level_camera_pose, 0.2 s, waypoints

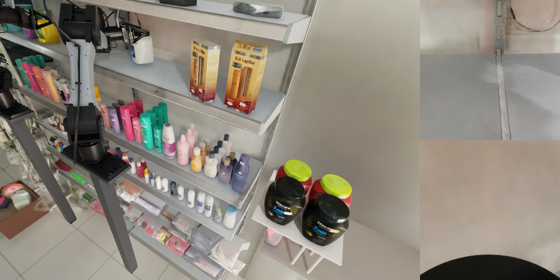R -296 198 1042, 86 -9 50, 50 0 -87, 85. L -670 173 964, 50 18 85, 86 0 -50, 98. Camera 600, 5 60 80, 100 -8 0
R426549510586491550550500413085 L333543491550518585586500450098

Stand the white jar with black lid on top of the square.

R426552508586492550550497413069
